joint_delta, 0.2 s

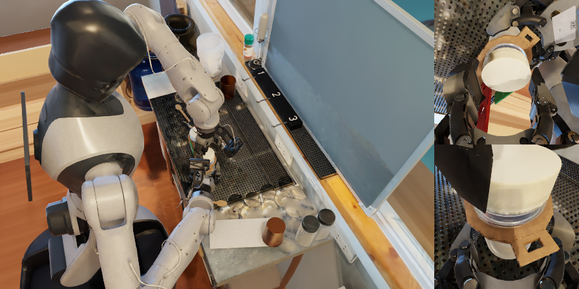R joints 88 33 -115 -123 -51 -23 1, 327 -58 43, 42 90 -13, 90 -43 0, 78. L joints -48 -92 29 -89 -52 14 -64, 326 -62 118, -2 0 -100, -81 -58 1, 60. Camera 106 -749 1082, 22 58 -78, 93 -36 0

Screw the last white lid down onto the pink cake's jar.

R501505499504496497495459 L502498501501501500500460
